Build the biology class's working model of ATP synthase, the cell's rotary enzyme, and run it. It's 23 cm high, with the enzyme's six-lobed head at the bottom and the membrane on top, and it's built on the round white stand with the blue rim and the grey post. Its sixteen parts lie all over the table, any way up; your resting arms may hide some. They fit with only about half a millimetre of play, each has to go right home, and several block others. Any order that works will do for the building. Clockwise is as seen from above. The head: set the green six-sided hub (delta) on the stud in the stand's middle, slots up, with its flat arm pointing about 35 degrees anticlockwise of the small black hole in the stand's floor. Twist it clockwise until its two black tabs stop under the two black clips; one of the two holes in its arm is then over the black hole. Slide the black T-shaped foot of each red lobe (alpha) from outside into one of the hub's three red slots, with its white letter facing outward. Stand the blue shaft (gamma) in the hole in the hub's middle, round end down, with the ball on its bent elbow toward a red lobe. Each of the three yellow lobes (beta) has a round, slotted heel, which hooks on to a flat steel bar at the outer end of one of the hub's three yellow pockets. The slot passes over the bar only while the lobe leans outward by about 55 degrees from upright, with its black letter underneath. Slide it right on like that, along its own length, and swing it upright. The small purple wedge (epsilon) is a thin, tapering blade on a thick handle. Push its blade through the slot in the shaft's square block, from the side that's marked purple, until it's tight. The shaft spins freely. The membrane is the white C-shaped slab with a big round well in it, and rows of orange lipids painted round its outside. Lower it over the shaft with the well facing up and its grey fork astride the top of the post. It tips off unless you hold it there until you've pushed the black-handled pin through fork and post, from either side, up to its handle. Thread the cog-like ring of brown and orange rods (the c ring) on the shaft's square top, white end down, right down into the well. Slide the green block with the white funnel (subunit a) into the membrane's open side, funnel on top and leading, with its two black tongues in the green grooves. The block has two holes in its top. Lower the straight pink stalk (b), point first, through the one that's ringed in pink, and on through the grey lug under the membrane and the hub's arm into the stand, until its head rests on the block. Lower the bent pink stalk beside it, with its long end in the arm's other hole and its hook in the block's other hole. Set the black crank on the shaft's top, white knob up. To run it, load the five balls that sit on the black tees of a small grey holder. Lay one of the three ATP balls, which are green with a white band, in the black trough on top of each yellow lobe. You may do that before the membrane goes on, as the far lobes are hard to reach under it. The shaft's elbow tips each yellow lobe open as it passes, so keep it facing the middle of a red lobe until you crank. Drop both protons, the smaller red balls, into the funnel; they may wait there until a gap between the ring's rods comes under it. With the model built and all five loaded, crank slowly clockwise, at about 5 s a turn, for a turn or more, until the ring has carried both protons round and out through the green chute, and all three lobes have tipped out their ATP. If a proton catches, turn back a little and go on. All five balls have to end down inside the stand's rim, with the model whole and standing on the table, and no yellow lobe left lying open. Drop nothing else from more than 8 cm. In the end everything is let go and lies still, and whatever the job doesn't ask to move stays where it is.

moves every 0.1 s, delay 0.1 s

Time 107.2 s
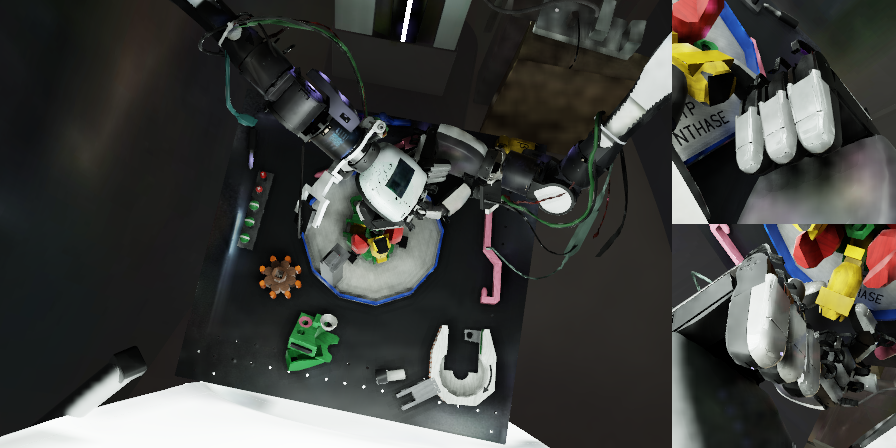C575 R516768330501598517418491557090 L528780335432557453438491578027

R492501505
R492501506
R491500505
R491500504
R491500505
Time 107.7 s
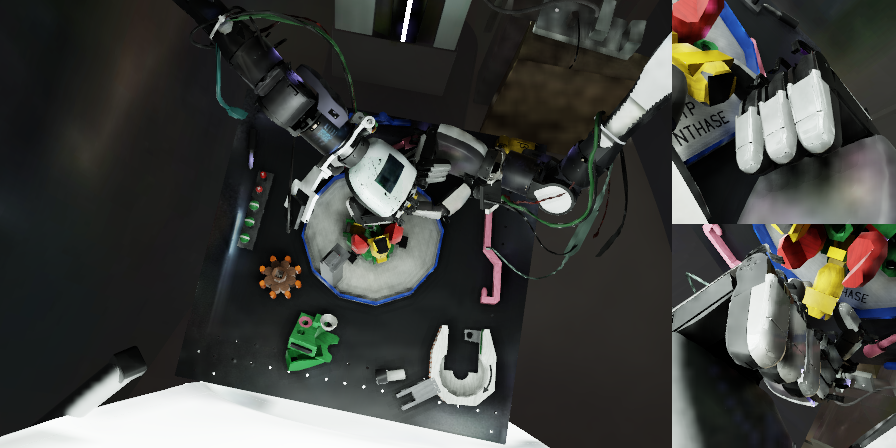C575 R513769332501598517418491557090 L528780335432557453438491578027

R494501504
R497501502
hold
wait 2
L499499498505500495490
L498498497509500491490
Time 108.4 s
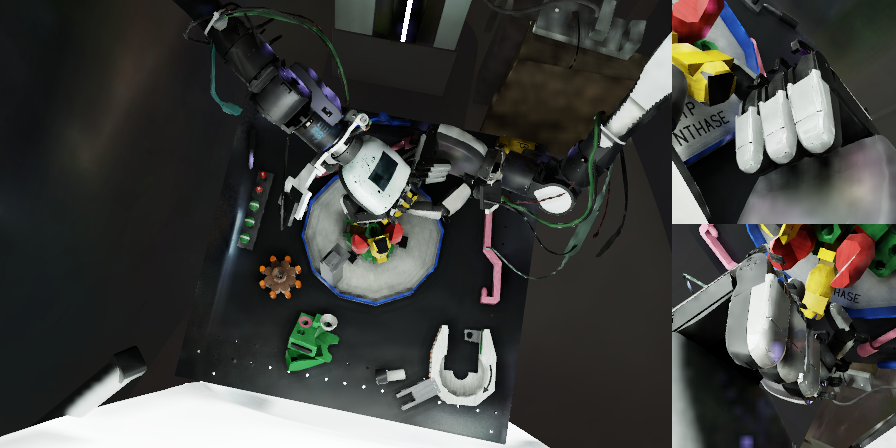C575 R511769333501598518419491557090 L528780335433558454438490578027

L497497496510500489490
L497497497509500488490
L497497497509500488490
L496497496509501488490
L496497496509501489490
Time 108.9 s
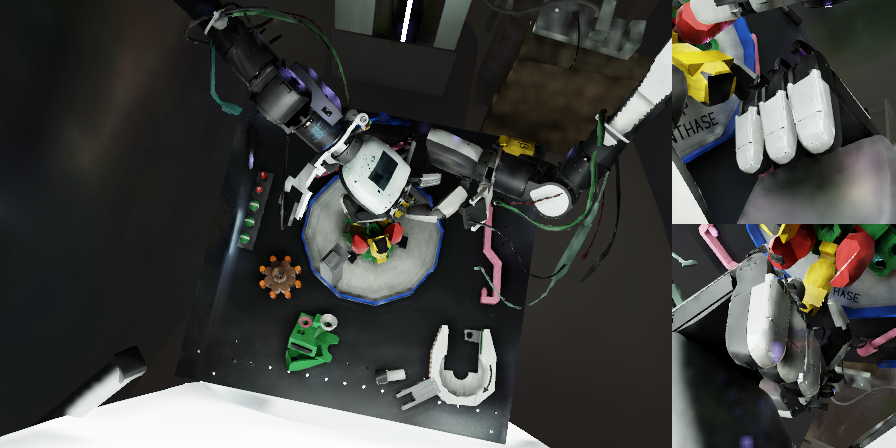C575 R511769333501598518419491557090 L526779333445577467435486574027

L496498496509501489490
L496499496509501489490
L496499496509502489490
L496499496510502489490
R503501504 L496500496510501489490
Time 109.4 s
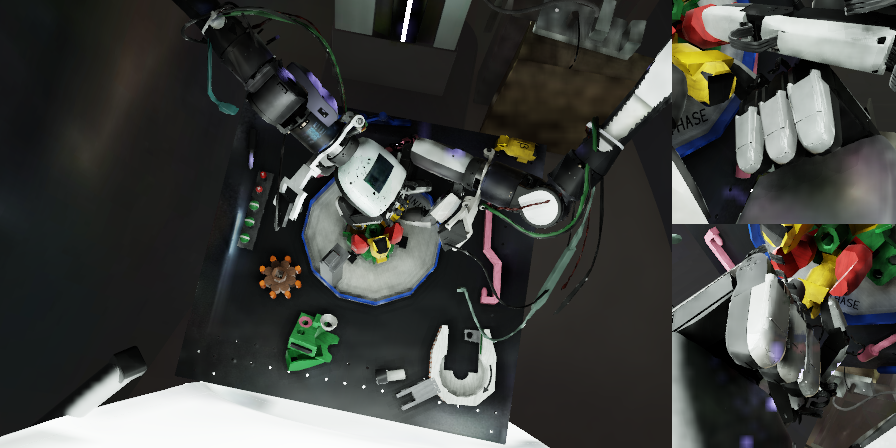C575 R508769331501599515420492560090 L524777331463591484432485572027

R507501507 L497500497508501492490
R509501510503497500500 L497501497505500495490
R511501511503497499500 L498502498502500497490
R512502513503496499500 L500503499
R513502513504496499500 L500503499
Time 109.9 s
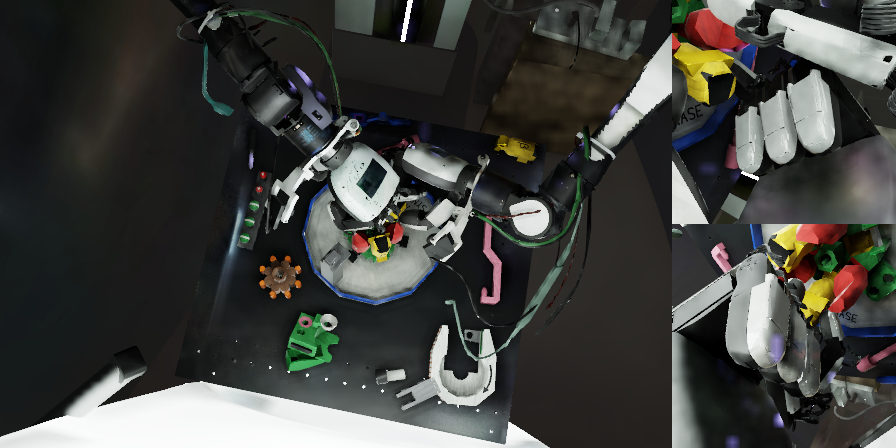C575 R507768329500599513421492561090 L523777331469595492433485572027

R513502513504497499500 L500503499
R513502513504497499500 L500503499
R513502513504496499500 L500503499
R513502513503496499500 L500503499
R513502513504496499500 L500503499
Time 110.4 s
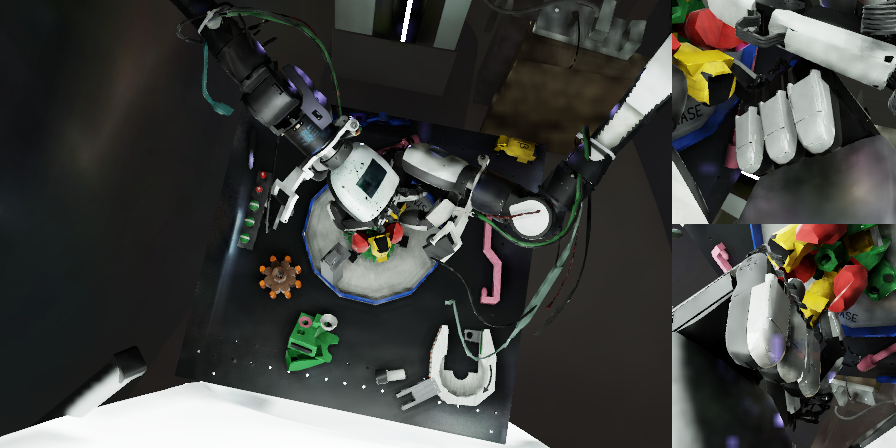C575 R507768329500599513421492561090 L523777331469595492433485572027

R513502513504496499500 L500503499
R513502513504496499500 L500502499500499499520
R513502513504496499500 L500502499500499499520
R513502513504496499500 L500502499500499499516
R513501511503497499500 L499501497499499500510
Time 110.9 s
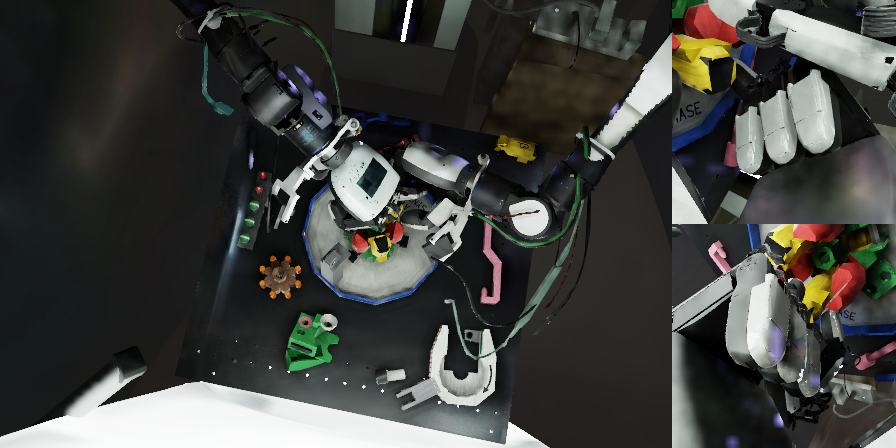C575 R507769330500599514421491560090 L524778332470595493433484573033

R513501511503497498500 L499500496499499500507
R513501510502497499500 L500500496499499500505
R512501510503497498500 L499500496499498500505
R512501510502497499500 L499500495
R512501510503497498500 L499499495
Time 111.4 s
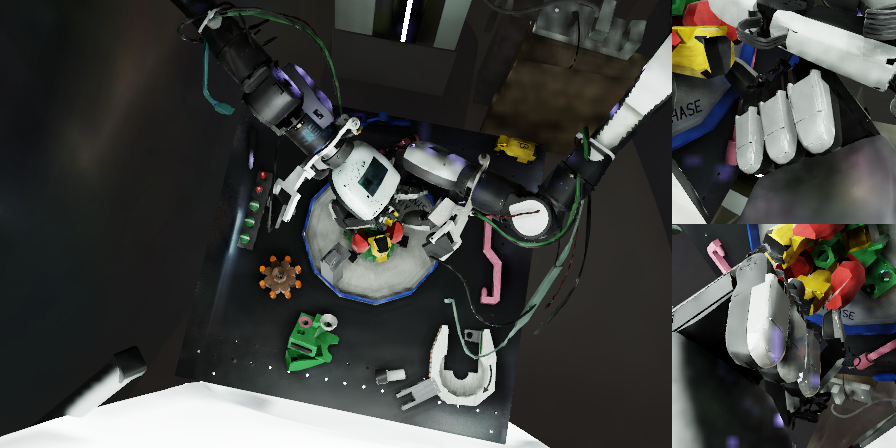C575 R507769330500599514421491560090 L524778332470595493433484573037

R512500509502497499500 L498499495
R512501510503498498500 L498499495
R511500508502497499500 L498499495
R511500508502497499500 L499499495
R506497503502497499500 L498499495
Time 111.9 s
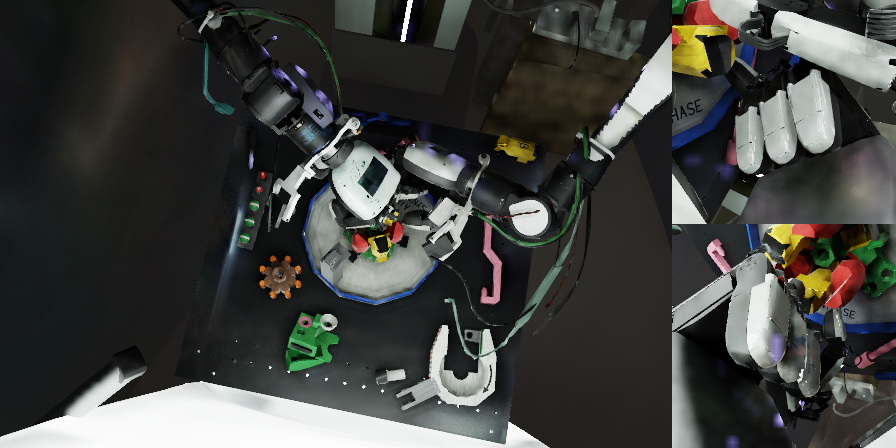C575 R507769330500599514421491560090 L524778332470595493433484573037

R503494499502497499500 L498499495
R501493498503498499500 L499499495
R502495498 L500499495
R500495496 L500500497
R498495496
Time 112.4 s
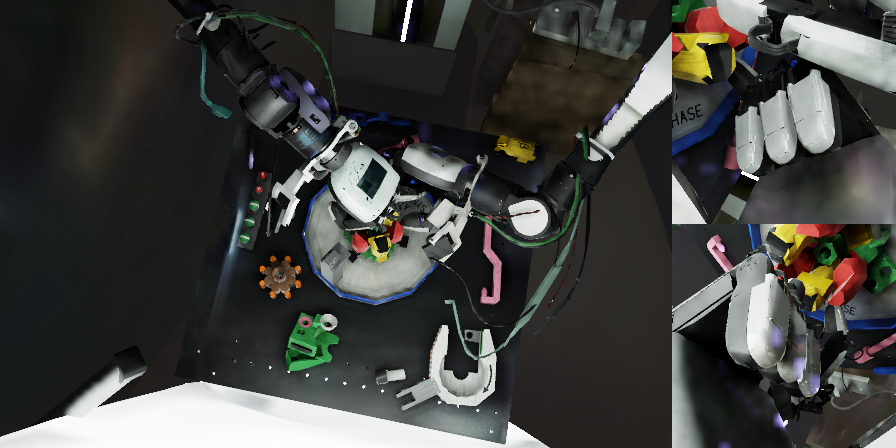C575 R507767329500599517419490558090 L523778331470595492432484572037

R497495495
R495495493
R494495492
R492494490
R492496490
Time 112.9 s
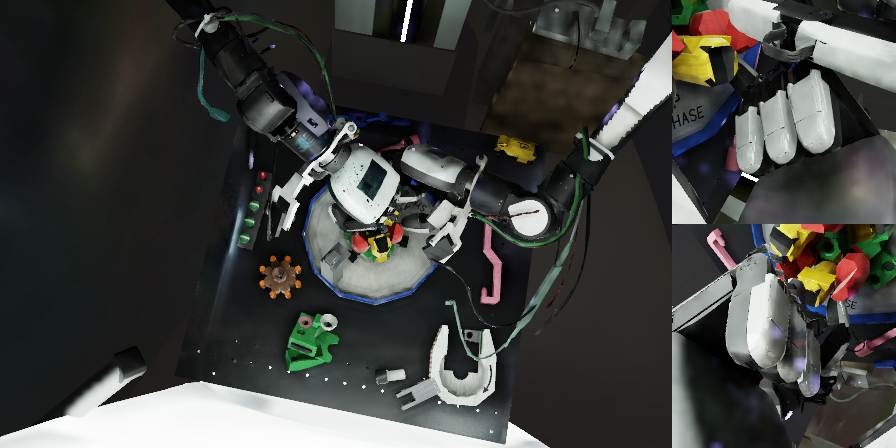C575 R507766329501598519418490556090 L523778331470595492431485571037

R492497491
R492498492498502501500
R492498492497502501500
R492499492497502501500
R492499491497502501500
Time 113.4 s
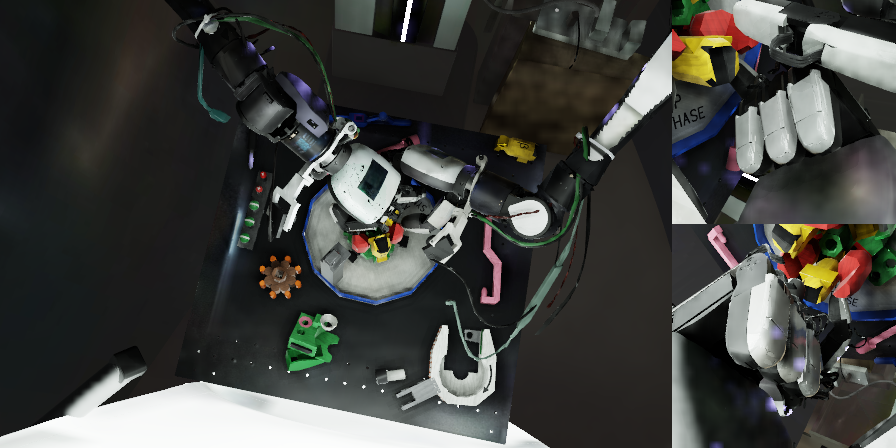C575 R507765329501598519418490556090 L523778331470595491431485571037

R493499493
R495499495
R497500497
R498500498
hold
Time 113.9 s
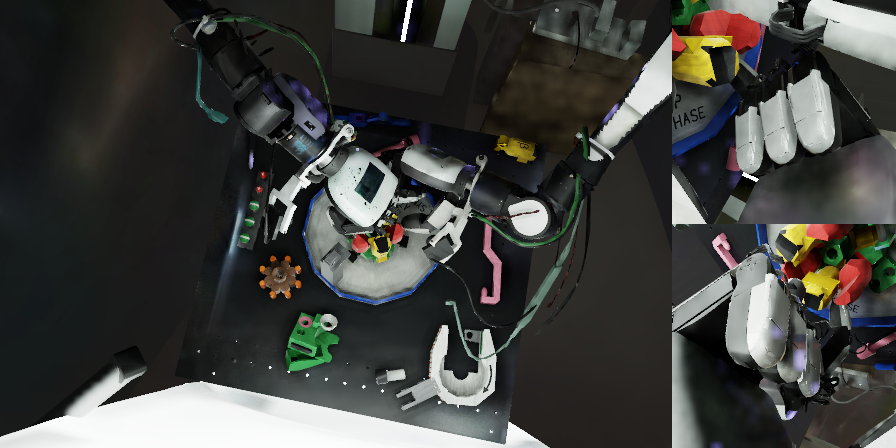C575 R506765327501598518418490557090 L523778331470595491431485571037

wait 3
L501496500
L503493500
L504485502
L507479502
L513480520510498502500
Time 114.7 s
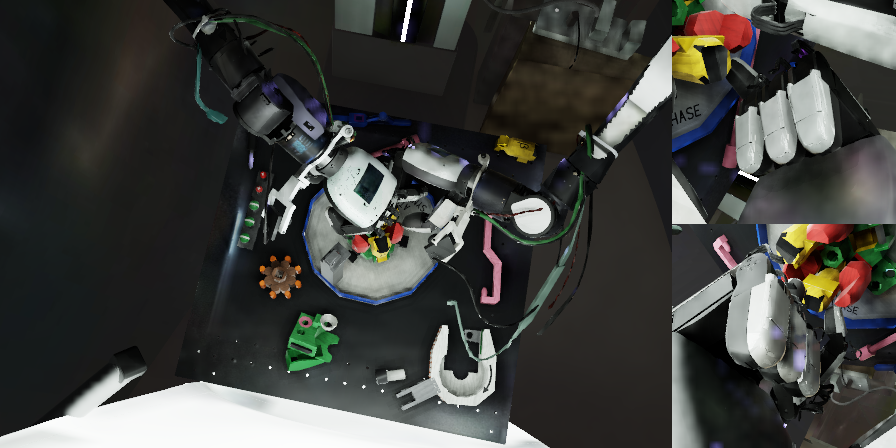C575 R506765327500598517418490557090 L524775330470595491431485571037

L519484536520495504500
L526493550530491503500
L530501555536489501500
L531502551537486500500
L530501545537484499500
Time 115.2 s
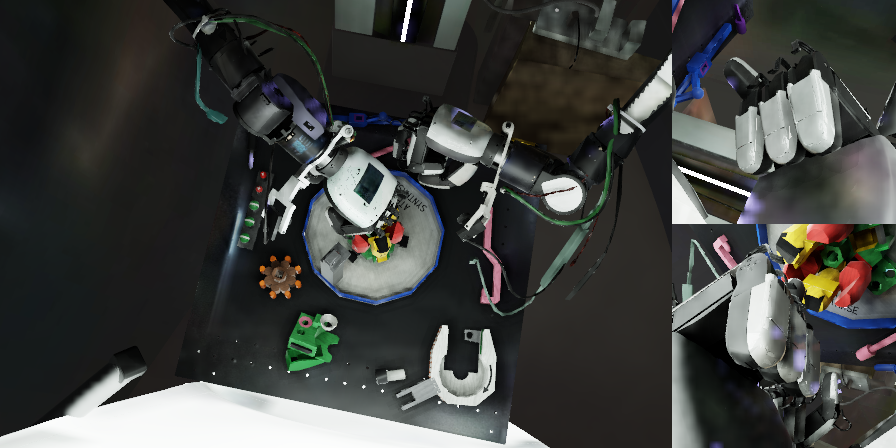C575 R506765327500598517418490557090 L531768348461589525425454547037

L529500536536481497500
L529500529535479496500
L529501520533477496500
L530503515532475495500
L532507509529473493500
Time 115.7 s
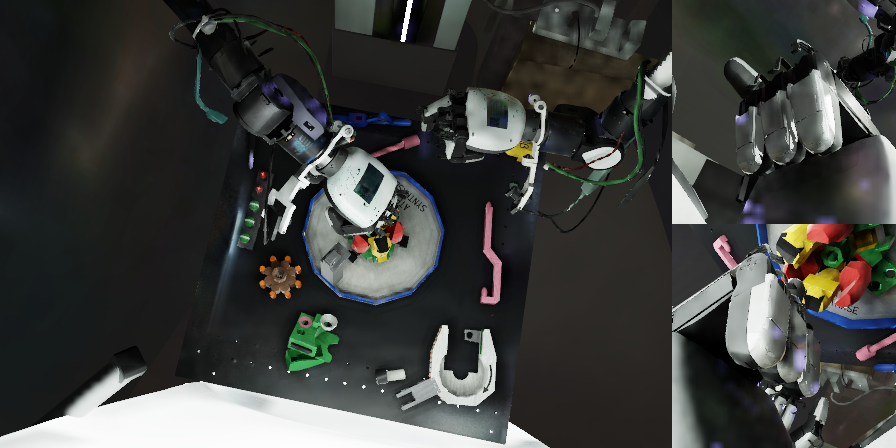C575 R506765327500598517418490557090 L542767359446565554418445485037

L534510505527472492500
L540513501525470490500
L544516499523469489500
L549519499520469487500
L552520499517469487500
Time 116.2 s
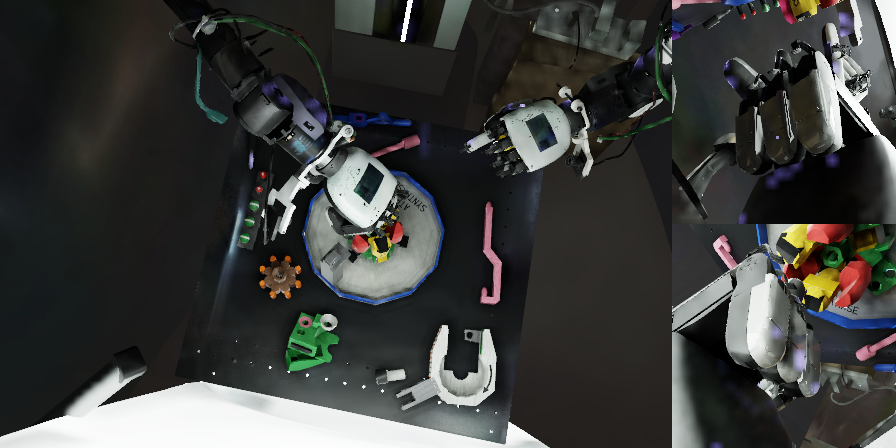C575 R506765327500598517418490557090 L562775357425552541441478422037

L551520501513473487500
L548519503511477488500
L536515505508484492500
L526512505505489495500
L512506504503495498500
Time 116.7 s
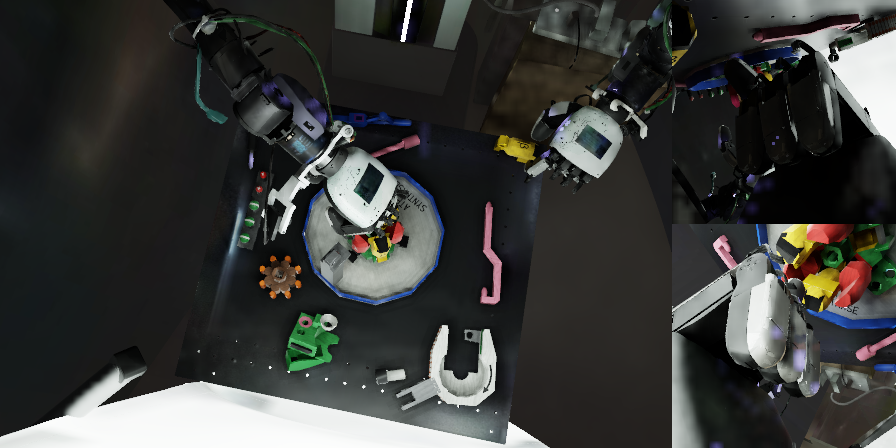C575 R506765327500598517418490557090 L583783355424561521471498404037

L504503505502498500500
L500500503
L499500503
L499500503
L499500503
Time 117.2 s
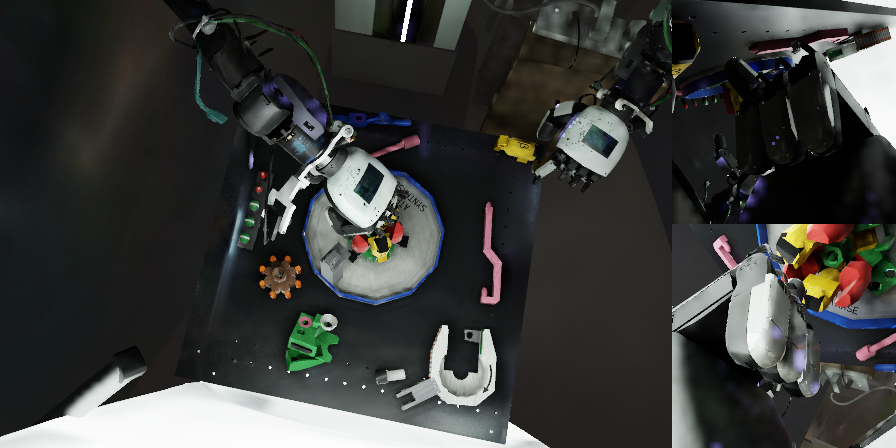C575 R506765327500598517418490557090 L584783356424562521473499404037

hold
hold
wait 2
L497505501
L494510503
L494509503
